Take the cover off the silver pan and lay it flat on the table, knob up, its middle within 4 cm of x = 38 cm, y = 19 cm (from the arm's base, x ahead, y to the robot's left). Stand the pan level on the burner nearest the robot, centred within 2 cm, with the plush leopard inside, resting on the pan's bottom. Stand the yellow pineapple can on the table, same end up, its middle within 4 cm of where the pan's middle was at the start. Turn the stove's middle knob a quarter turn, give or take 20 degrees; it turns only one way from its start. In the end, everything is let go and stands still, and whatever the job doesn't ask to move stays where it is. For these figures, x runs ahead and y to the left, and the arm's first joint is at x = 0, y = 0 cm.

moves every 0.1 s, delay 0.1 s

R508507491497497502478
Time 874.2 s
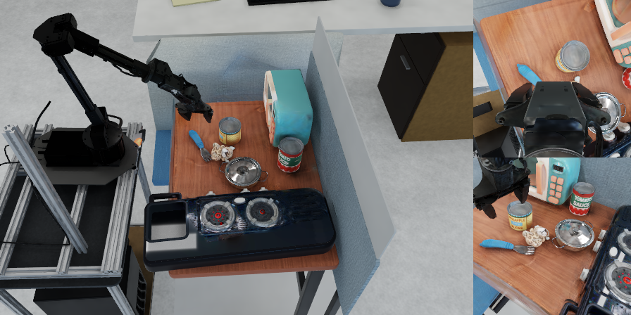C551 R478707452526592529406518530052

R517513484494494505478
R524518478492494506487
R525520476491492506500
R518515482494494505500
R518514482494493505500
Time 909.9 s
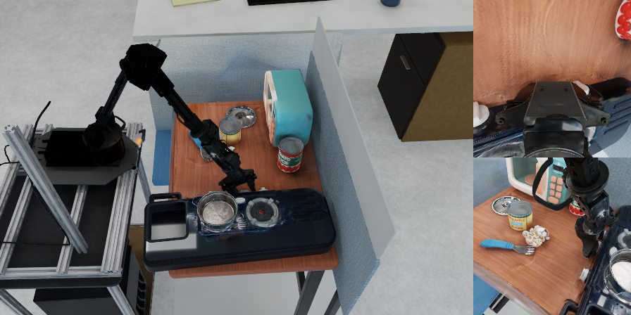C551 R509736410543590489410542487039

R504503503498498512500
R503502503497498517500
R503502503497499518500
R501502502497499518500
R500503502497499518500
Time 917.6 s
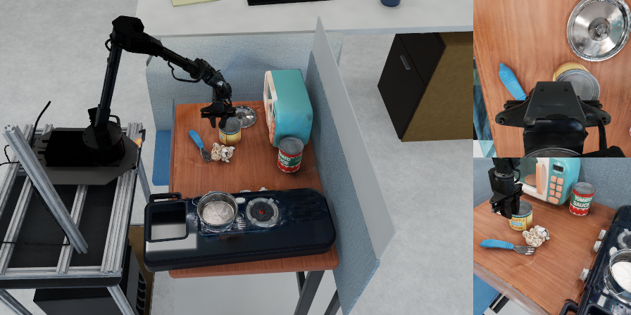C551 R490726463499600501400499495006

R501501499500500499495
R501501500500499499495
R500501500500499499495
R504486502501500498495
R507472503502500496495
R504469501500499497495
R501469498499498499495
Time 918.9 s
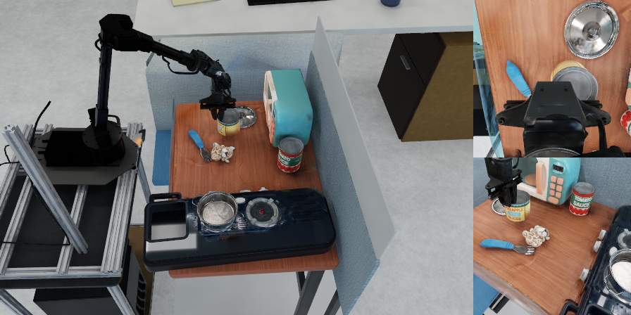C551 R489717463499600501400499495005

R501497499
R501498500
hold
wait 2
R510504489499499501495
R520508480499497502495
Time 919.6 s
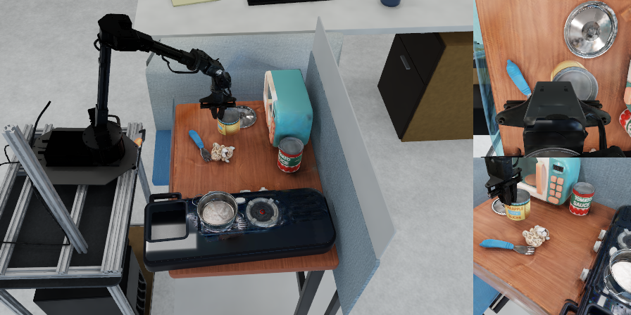C551 R491716463501600501400501492005

R515509483
R517510479499499502495
R524508478500495502495
R526507477501496501495
R522509471501495502495
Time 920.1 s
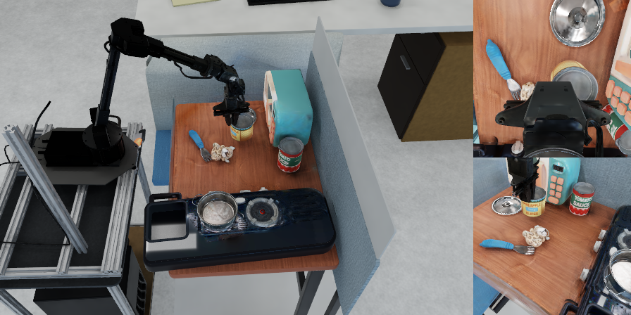C551 R502717455501600501402501483005

R519507467500492502495
R516506469500494501495
R508507466501494501495
R500508462501491501495
R497508464501493501495
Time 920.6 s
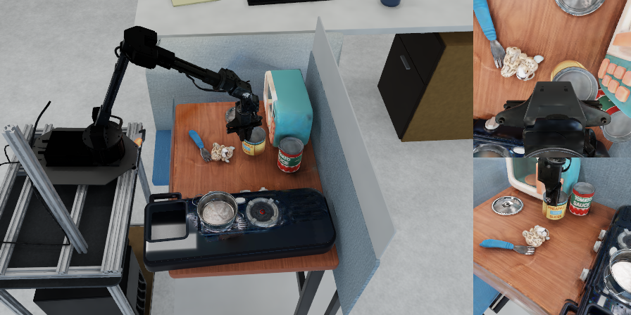C551 R508718440500600500407500463005

R493504464501495500495
R489502465501494499495
R488503468500495499495
R491503473500496499495
R492506479501496499495
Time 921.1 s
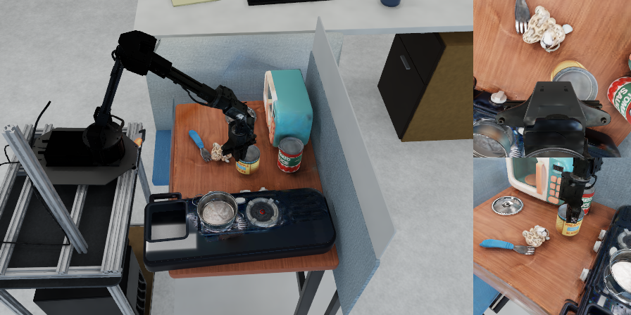C551 R503721426498600500413498451005

R493508483501497500495
R494507486501498500495
R496505491
R498507494500500499495
R500509497
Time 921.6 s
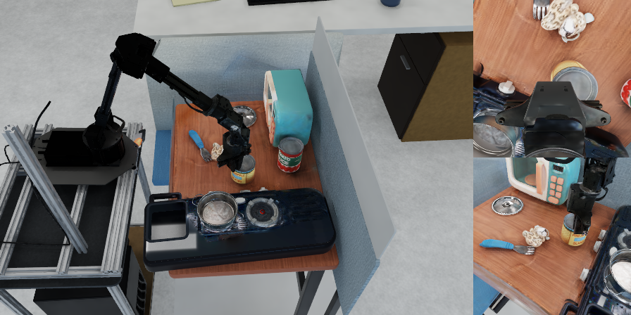C551 R501723421499600500415499447005

R499510499
R498511500501499501495
R499511499
R499510500
R499507500501500500517
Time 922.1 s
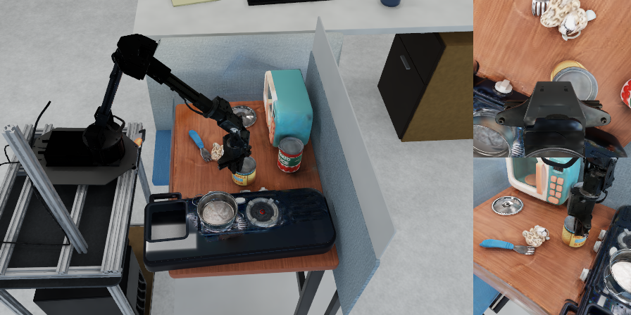C551 R501725420499600500416499445005

R499505500501500500517
R499504500501501500513
R499504499
R499504499
R498504499
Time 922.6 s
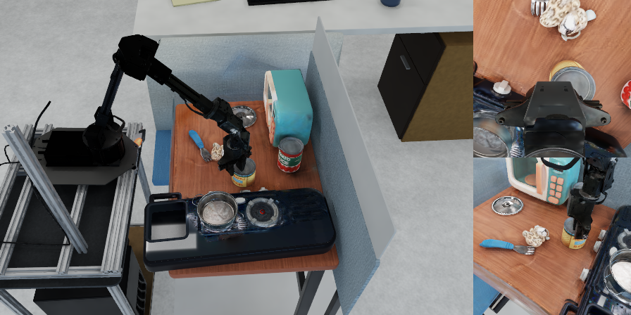C551 R501726420500600501416500445021

R499502500
hold
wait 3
R502486504499497499500
R504473507498494498500
R499480515499488499531
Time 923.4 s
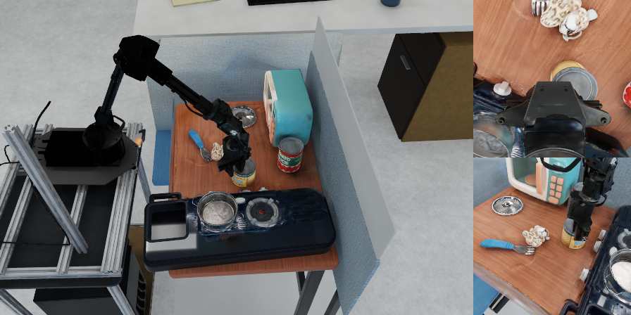C551 R501724421499600501416500445021

R492489521500483500531
R492496525499481501518
R495498525499481500500
R497498524500481498500
R494499524500481499500
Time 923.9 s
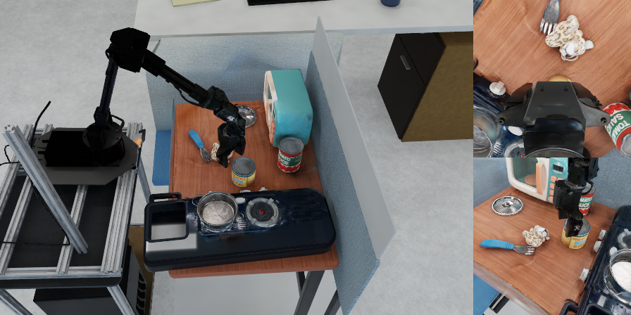C551 R498722430499600501436500423050

R495499524500482499500
R495499524499482500500
R495501522499483500500
R495502520500485500500
R496501516500488499500
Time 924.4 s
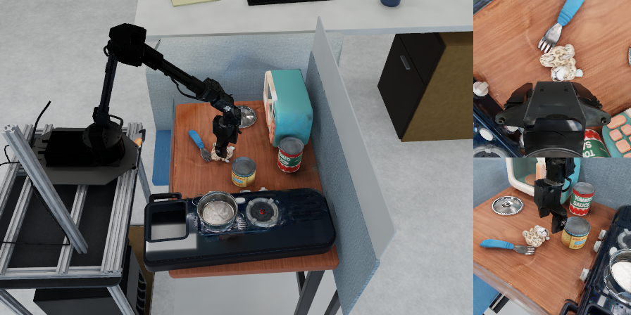C551 R495723439498600501459500409050

R497500511500492499500
R498501508500494500500
R499502507499494500500
R499504507499494500500
R498505508500493500500
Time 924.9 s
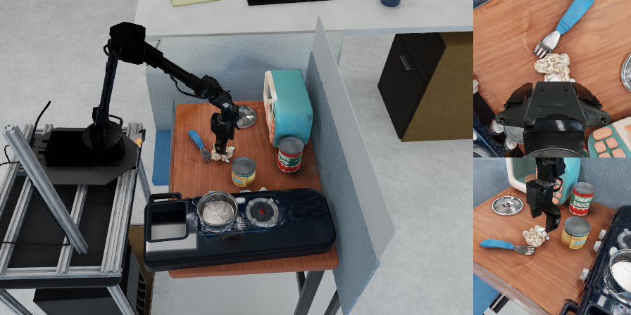C551 R495724442499600501467501406050

R498505507500493500500
R498504506499495500500
R499502504
R499501503
R499500502
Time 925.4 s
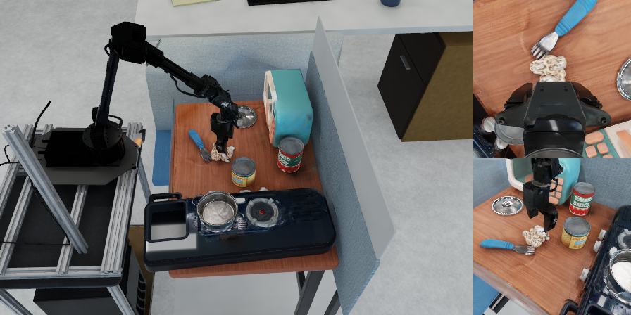C551 R494725443499600501473501404050

R499500502
hold
R500500502
hold
hold
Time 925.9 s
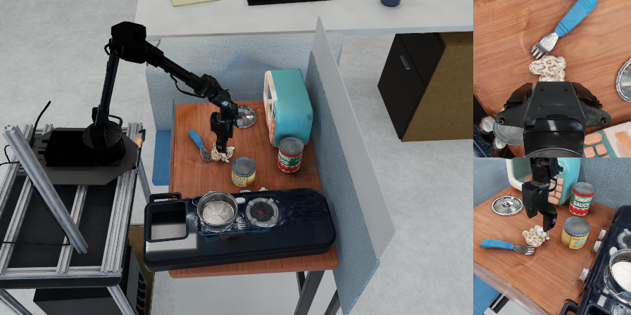C551 R494725444499600500474500403050

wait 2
R498513500501502501500
R497526501501503502500
R497528501500502502500
R500523501500500500500
R501512501501500499460
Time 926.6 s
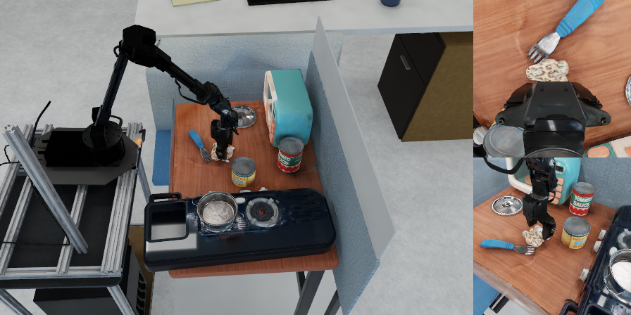C551 R495734444500600500474500403050

R499504500501500500460
R499501500500501500462
R499500500500501501467
R500500500501500501467
R500500500501500500467
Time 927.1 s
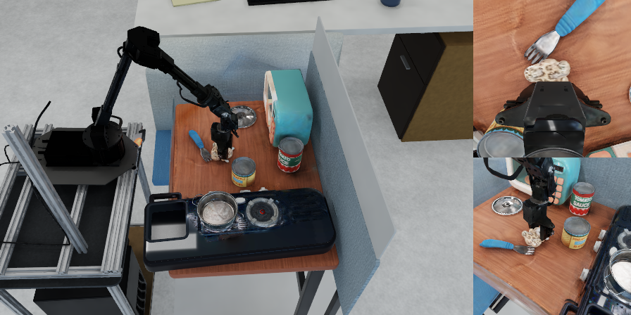C551 R494735444500600500474500403033

R501489500500500499490
R503478499499499498490
R504474497499501499490
R505471496500503499490
R504481496
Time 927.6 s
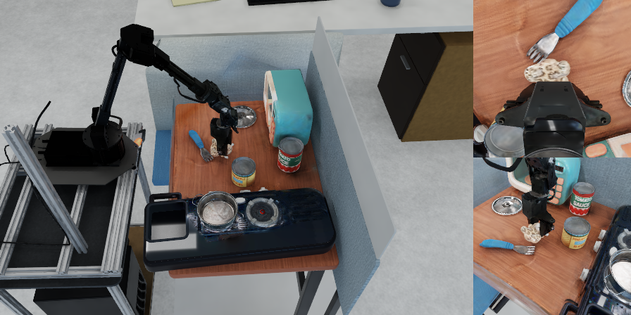C551 R493729444498600500474500404033

R503491497
R502496499
R501497498
R501497498
R501497498
R501497498
R501498499
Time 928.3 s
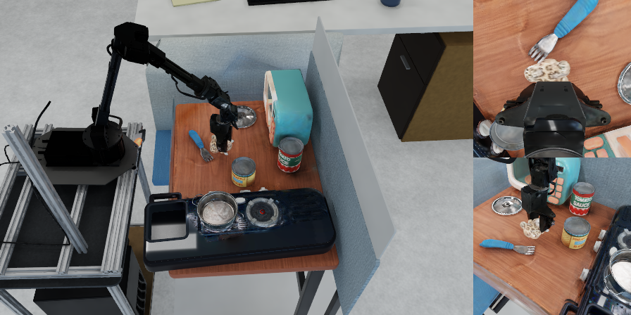C551 R494727444500600501473500404033

R501499499
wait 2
R503483497500501498490
R504467494501503497490
R503459481501508497490
R499459468500513498490
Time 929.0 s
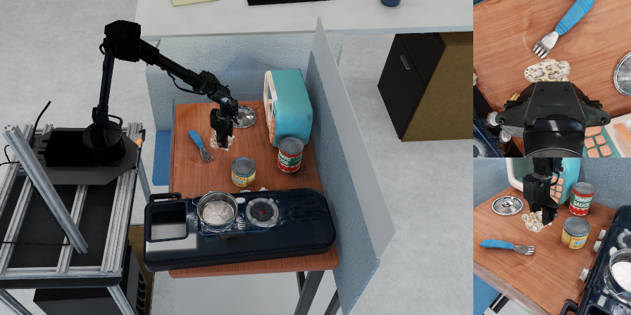C551 R494717441501600501470501405033

R498473461501517499490
R498487459501518499490
R497496468501514501490
R496501469501514502490
R496504466501515502490
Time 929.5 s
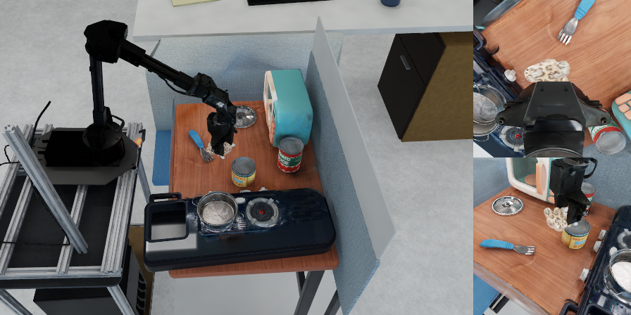C551 R493710425500600500448501415033

R497505469501513501490
R497505468501514501490
R497504465502516500490
R497504470502514501490
R496503468501514501490
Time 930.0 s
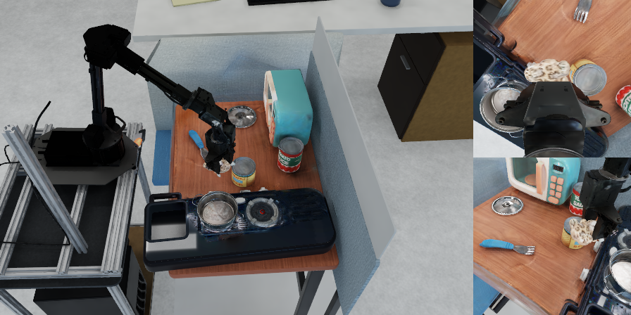C551 R492710409501600501430501428033

R497503466501515501490
R497504471501513501490
R497505472502512501490
R497505475502511501490
R497505477502511500490
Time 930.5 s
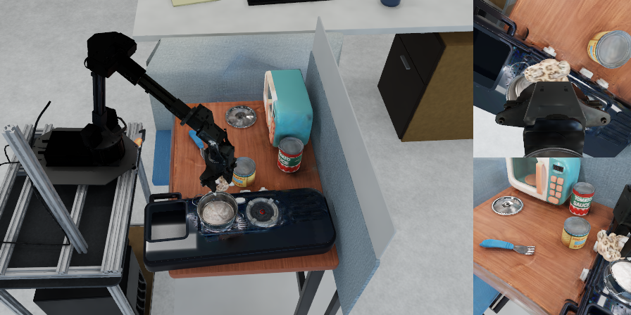C551 R492710395501600501418502443033

R497505481501509500490
R498504489501506501490
R499505492501505501490
R500504492501504500490
R500504491501504500490
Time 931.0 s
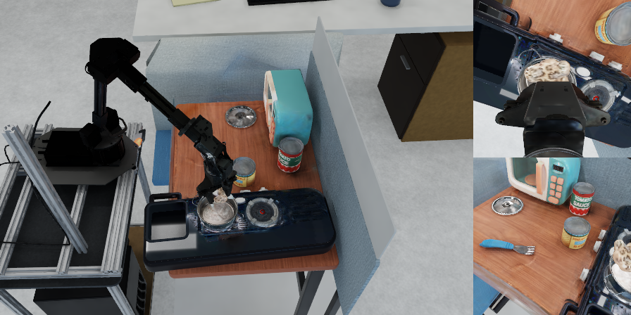C551 R491711389502600501412502452033

R500504492501504500490
R500505493501504500490
R500505494502504501490
R500504493502504500490
R499504496501503500490
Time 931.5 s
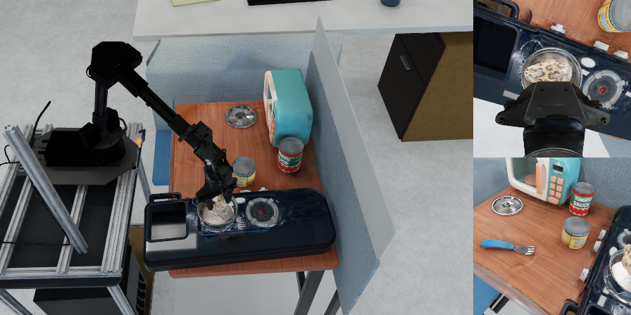C551 R491711385502600501410502457033

R499503499
R501503501
R501503501
R500503501
R500503501
R501502501
hold
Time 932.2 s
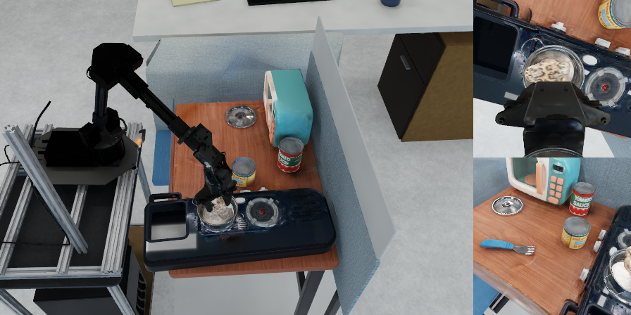C551 R491711385502600502409502459033

hold
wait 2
R499508501
R498515501501500501490
R498515501
R499513502
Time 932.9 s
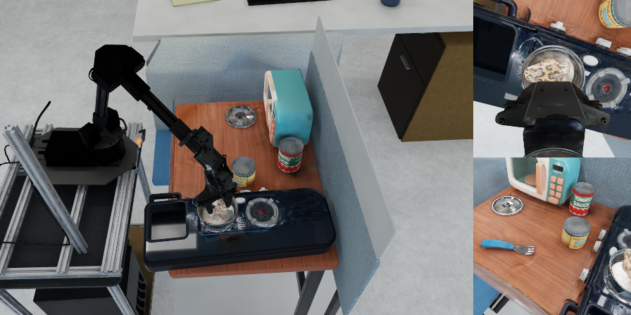C551 R491715385501600503409502459033

R500510502500498500490
R501509503
R501509502500497501490
R501506502
R501506501499499500490
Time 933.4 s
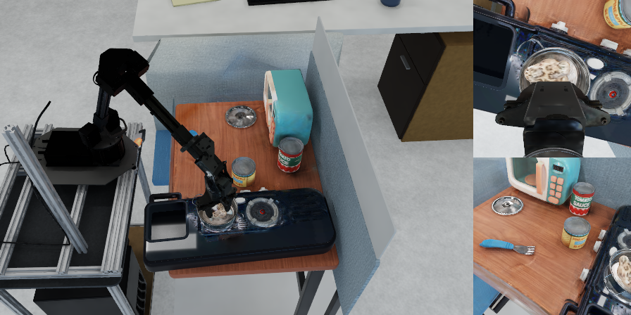C551 R490719385500600504409501460033

R502507500
R502507500499498499490
R501505501500498499514
R500502501500499500512
R500501501500498500510
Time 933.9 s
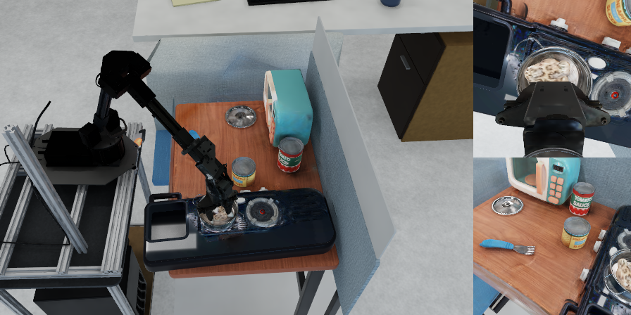C551 R491721384501600502408502460043

R500501502
hold
hold
hold
hold
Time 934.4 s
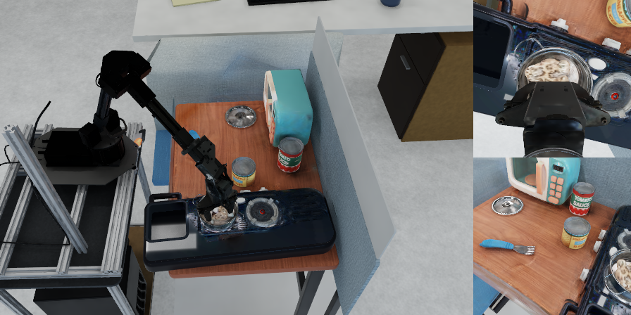C551 R491721385501600502409502459044

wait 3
R501486495498501499500
R501471491497502498500
R501466493497502498500
R500466496498501498500
R495467506
R490465515500500500500
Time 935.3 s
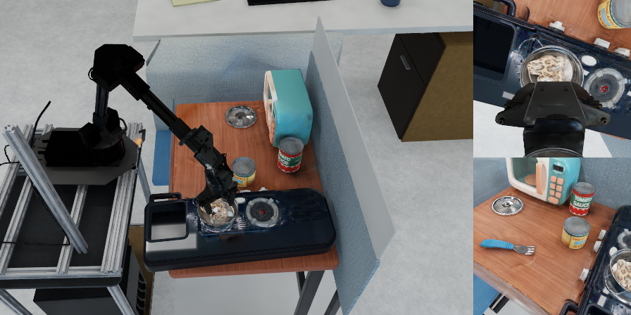C551 R491710385504600502409504458044

R489471516500500502508
R490479514501500502508
R494490508500500502505
R497495503
R498498501
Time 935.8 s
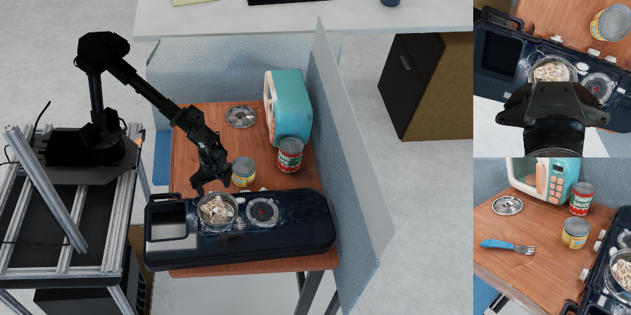C551 R488701390503600502409503458050

R497498500
R497498500
R498498500
hold
hold
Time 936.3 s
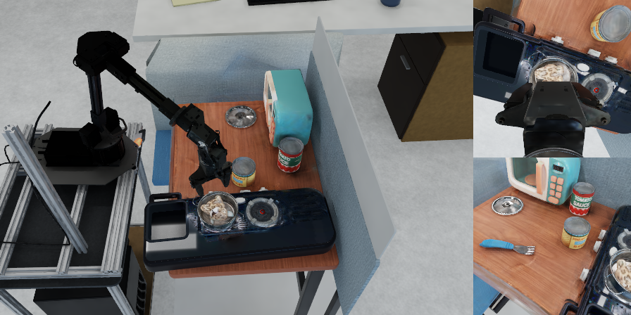C551 R488701390502600502409502458050

hold
hold
hold
hold
hold
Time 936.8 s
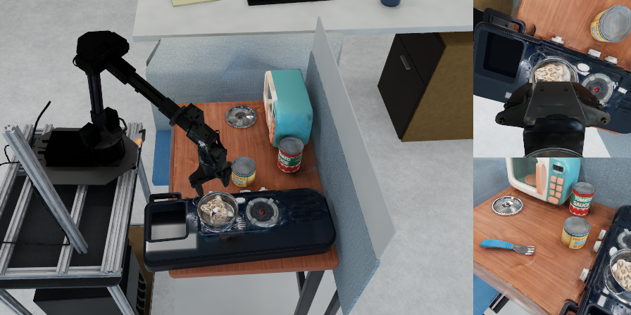C551 R488701390502600502409502458050

hold
hold
hold
hold
hold
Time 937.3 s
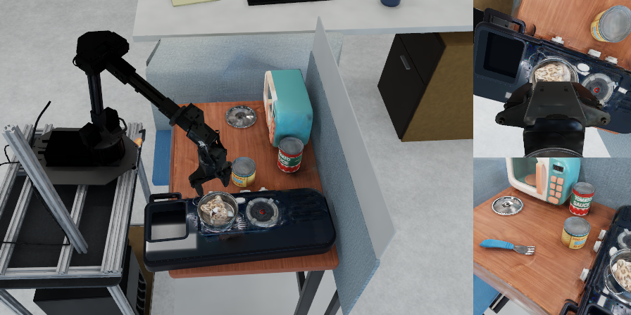C551 R488701390502600502409502458050

hold
hold
hold
hold
hold
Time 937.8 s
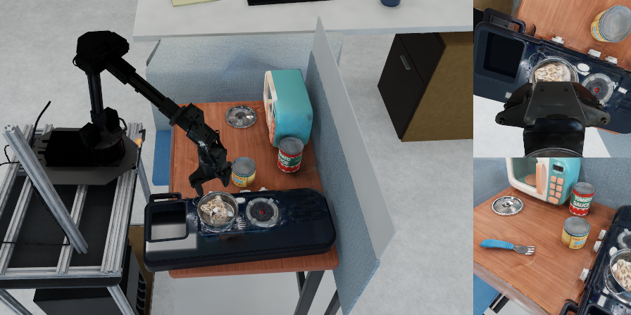C551 R488701390502600502409502458050

done
